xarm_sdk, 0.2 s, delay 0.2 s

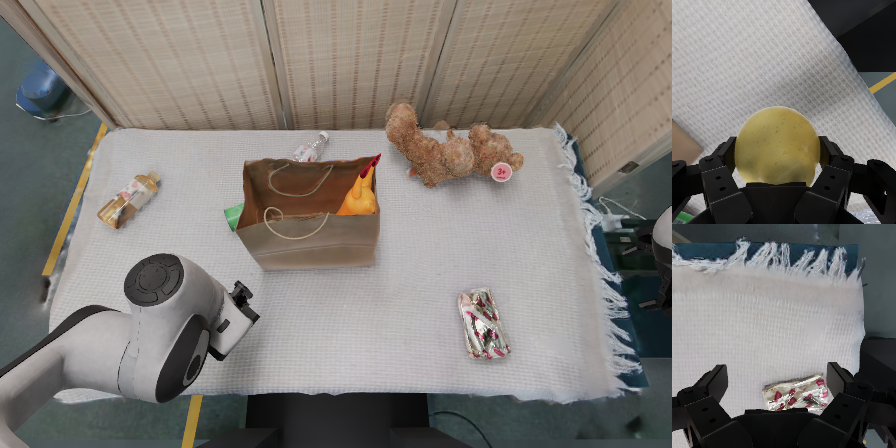R 374 -548 265, 0 0 -100, -100 1 0, 85. L 325 202 142, -1 -1 -100, -78 62 0, 68. Camera 215 -15 892, 39 0 -92, -1 -100 0
right.set_servo_cartesian([373.9, -548.3, 265.1, 179.9, 0.2, -90.7])
right.set_gripper_position(849)
left.set_servo_cartesian([324.6, 201.8, 142.1, 179.9, -0.6, -128.7])
left.set_gripper_position(681)

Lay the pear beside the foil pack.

right.set_servo_cartesian([374.1, -548.5, 265.1, 179.9, 0.2, -90.7])
right.set_gripper_position(846)
left.set_servo_cartesian([353.9, 53.3, 143.8, 180.0, 0.0, -141.0])
left.set_gripper_position(419)
